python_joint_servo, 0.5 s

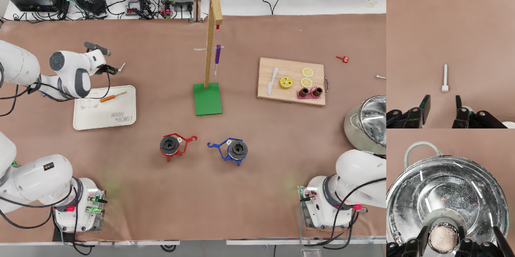R joints -33 -21 -13 -154 -6 134 72, 279 -803 188, 0 1 -100, -93 38 0, 43. L joints 26 28 -31 -138 3 194 24, 606 441 68, 51 -23 -83, -41 -91 0, 36. Camera -92 24 1045, 36 1 -93, 0 -100 -1
right.servo_j([-0.570, -0.360, -0.235, -2.685, -0.100, 2.339, 1.261])
right.gripper.move(0.043)
left.servo_j([0.460, 0.484, -0.541, -2.415, 0.054, 3.393, 0.413])
left.gripper.move(0.036)

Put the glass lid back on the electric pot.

right.servo_j([-0.572, -0.385, -0.226, -2.671, -0.107, 2.302, 1.270])
right.gripper.move(0.065)
left.servo_j([0.373, 0.561, -0.466, -2.347, 0.045, 3.414, 0.420])
